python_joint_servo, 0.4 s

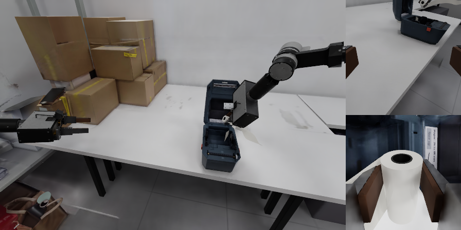R joints 38 82 -42 -78 119 43 -25, 693 -223 164, 50 20 -85, 86 -19 46, 27. L joints -57 73 114 -120 -76 -82 -29, 606 313 199, 32 -92 -22, -93 -35 10, 74. Torso joints 372. Base. Camera 124 0 534, 85 0 -52, 0 -100 0
right.servo_j([0.671, 1.427, -0.734, -1.353, 2.070, 0.757, -0.436])
right.gripper.move(0.027)
left.servo_j([-0.994, 1.271, 1.990, -2.091, -1.319, -1.432, -0.508])
left.gripper.move(0.074)
torso.move(0.372)
base.move(0.000, 0.000, 0.000)

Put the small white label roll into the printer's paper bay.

right.servo_j([0.504, 1.461, -0.511, -1.105, 2.079, 1.125, -0.541])
right.gripper.move(0.016)
base.move(0.000, 0.000, 0.001)
